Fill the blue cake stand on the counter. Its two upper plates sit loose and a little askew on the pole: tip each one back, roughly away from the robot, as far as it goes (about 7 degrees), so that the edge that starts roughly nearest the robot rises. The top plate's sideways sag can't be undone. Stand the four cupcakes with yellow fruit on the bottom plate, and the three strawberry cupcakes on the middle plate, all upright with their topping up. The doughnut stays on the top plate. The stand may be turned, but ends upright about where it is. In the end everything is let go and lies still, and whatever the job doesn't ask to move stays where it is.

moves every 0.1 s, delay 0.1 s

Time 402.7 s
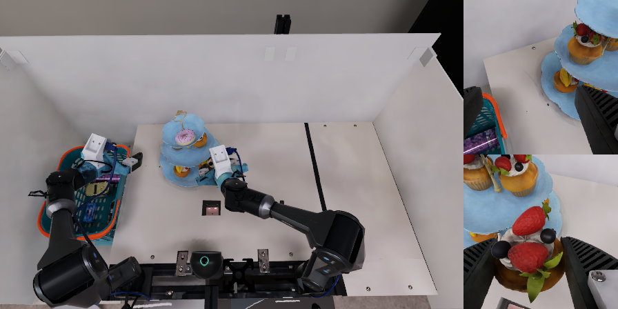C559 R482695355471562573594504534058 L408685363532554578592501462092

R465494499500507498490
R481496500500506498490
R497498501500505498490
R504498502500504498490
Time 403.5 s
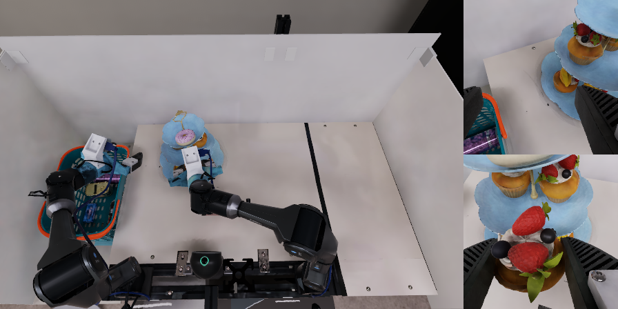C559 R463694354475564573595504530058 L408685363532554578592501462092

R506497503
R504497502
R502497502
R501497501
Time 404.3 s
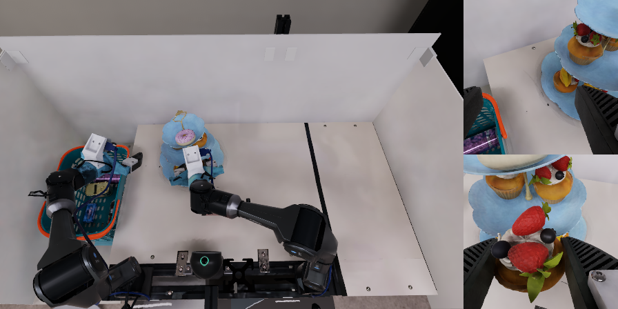C559 R464694354477563574596503527058 L408685363532554578592501462092

hold
R499500507
R498501514
R494507522
R492515528
R488517528
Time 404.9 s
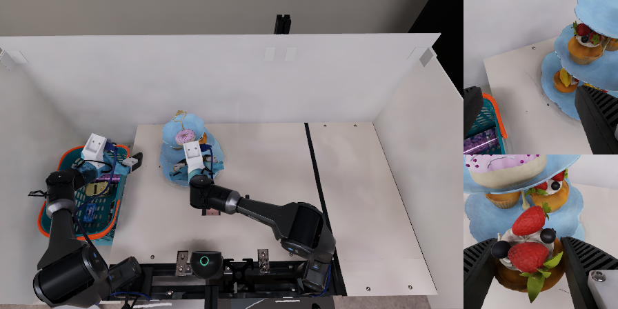C559 R464693359479562575597503525058 L408685363532554578592501462092

R487516526
R487513522503497501490
R488512519507498503490
R489511516513498505490
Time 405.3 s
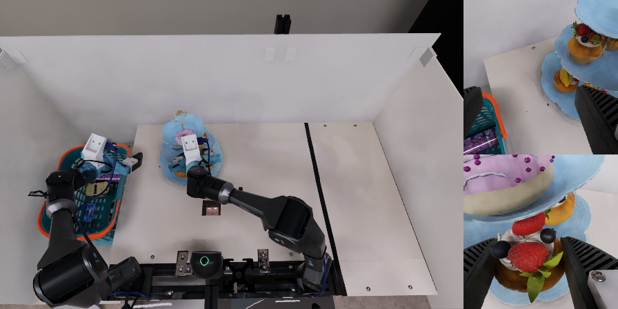C559 R461697368479561576597502526058 L408685363532554578592501462092

R492512515516499506490
R493515511513499504490
R493516508509499503490
R494515502504498501490
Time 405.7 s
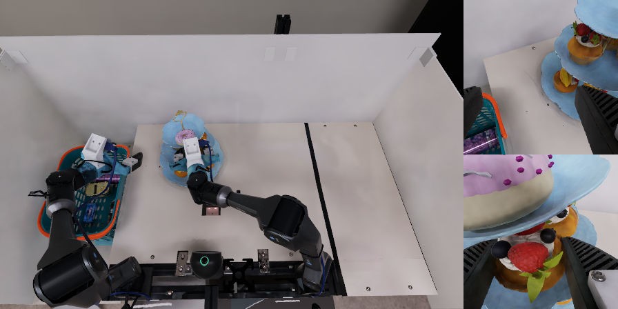C559 R460699374476546585597504525058 L408685363532554578592501462092

R496514499
R498513497499498499521
R498512497498498499521
R498512497498498499516
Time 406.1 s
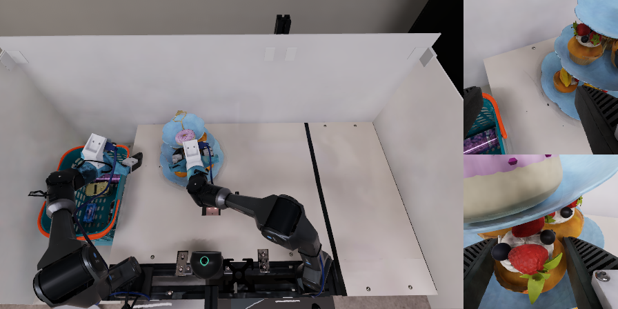C559 R459700375474542587596505526069 L408685363532554578592501462092

R499512497498499498500
R499512497498499498500
R500510497
R500508498
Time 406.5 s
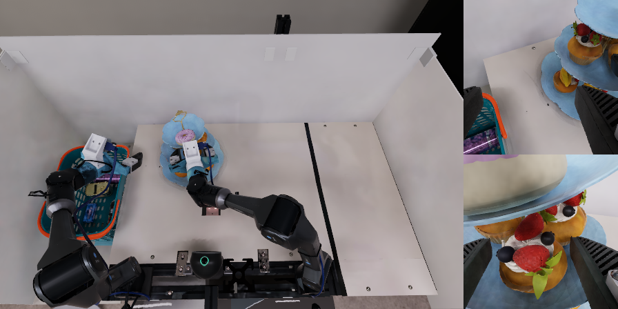C559 R458701375474543586596504527078 L408685363532554578592501462092

R499505498
R499502499
hold
hold
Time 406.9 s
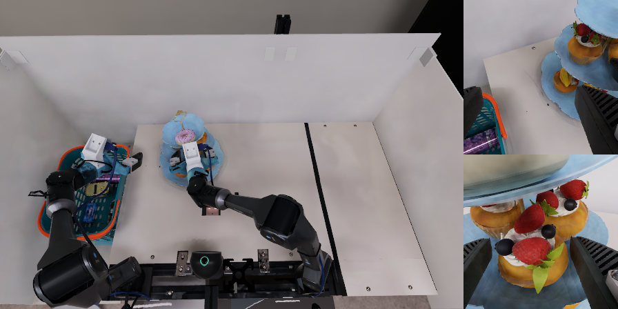C559 R458702374474544586596504528078 L408685363532554578592501462092

hold
R503496490
R505492480
R511479462
R517463450
R521456443499494502507
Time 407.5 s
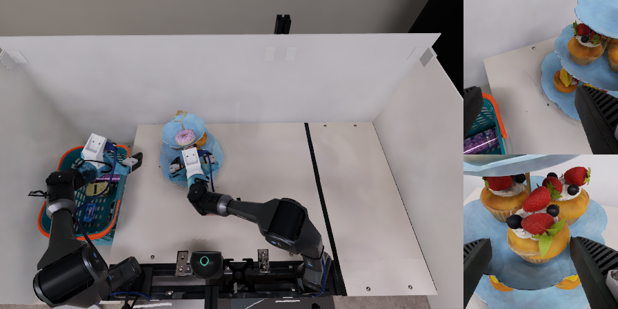C559 R459703368472546584595503530078 L408685363532554578592501462092

R524457440496486502507
R522468444498478500510
R518477448501472499507
R511486459504476498506
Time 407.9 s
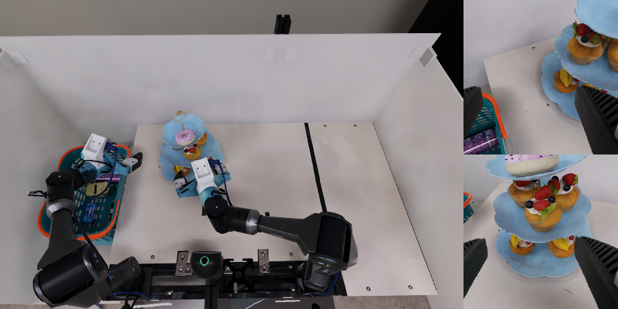C559 R467688346459548578590507543089 L408685363532554578592501462092

R505490468506482498500
R501492482506490499500
R501493493504495499500
R501493499502498500500
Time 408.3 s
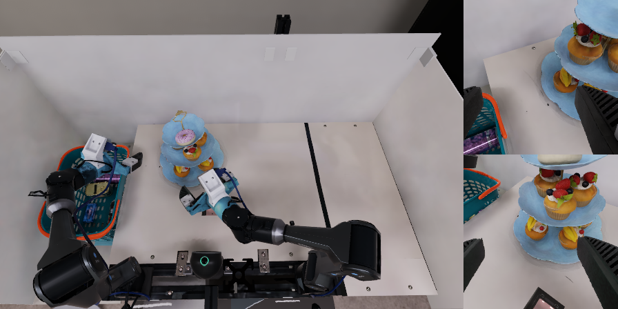C559 R469687336446546570580503560093 L408685363532554578592501462092

R500493500
R501493500
R501493500
R500494501
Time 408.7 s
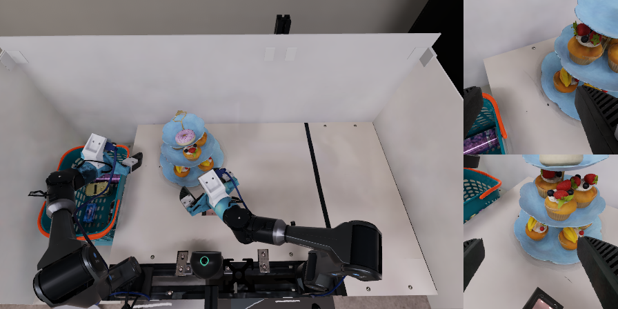C559 R469686336445546570579502561093 L408685363532554578592501462092

R500497501
R500498500
R500498500
hold
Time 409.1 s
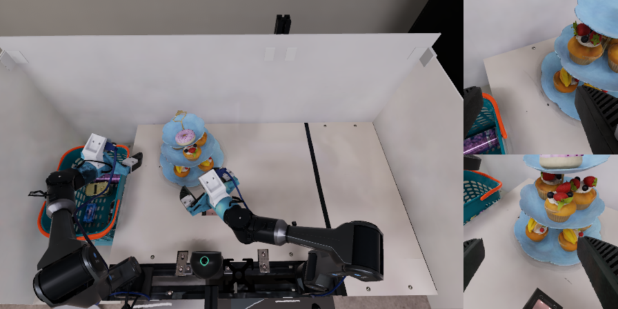C559 R470686336445545570579502561093 L408685363532554578592501462092

hold
hold
hold
hold
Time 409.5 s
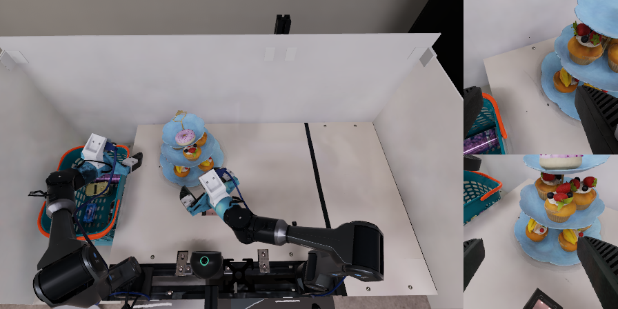C559 R470685336445545570579502561093 L408685363532554578592501462092

hold
hold
hold
hold
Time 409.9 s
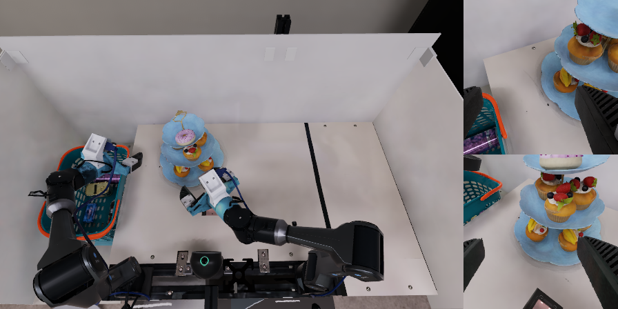C559 R470685336445545570579502561093 L408685363532554578592501462092

hold
hold
hold
hold
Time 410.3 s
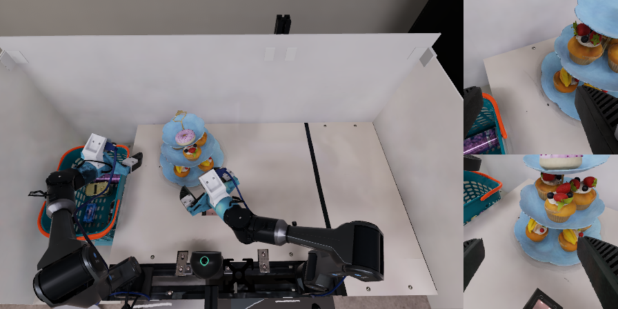C559 R470685336445545570579502561093 L408685363532554578592501462092

done
